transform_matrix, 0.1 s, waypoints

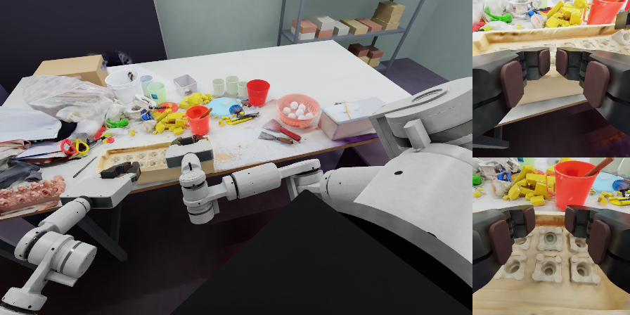R 722 -363 107, 77 -40 -49, -47 -88 -3, 54. L 750 -120 103, 63 -61 -47, -70 -72 1, 22. Base. Head -42 48. Camera 45 -42 785, 50 -45 -74, -67 -74 -1
right matrix: 0.422 -0.473 0.773 0.722 -0.258 -0.880 -0.398 -0.363 0.869 -0.031 -0.494 0.107; gripper: 0.054
left matrix: 0.346 -0.695 0.630 0.750 -0.325 -0.719 -0.615 -0.120 0.880 0.008 -0.474 0.103; gripper: 0.022
base: 0.000 0.000 0.000
head: -0.736 0.836

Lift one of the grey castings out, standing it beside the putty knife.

right matrix: 0.428 -0.467 0.774 0.723 -0.256 -0.884 -0.392 -0.365 0.867 -0.030 -0.498 0.099
left matrix: 0.353 -0.695 0.627 0.750 -0.335 -0.719 -0.609 -0.120 0.874 0.004 -0.486 0.103
base: 0.000 0.000 -0.001
head: -0.732 0.836
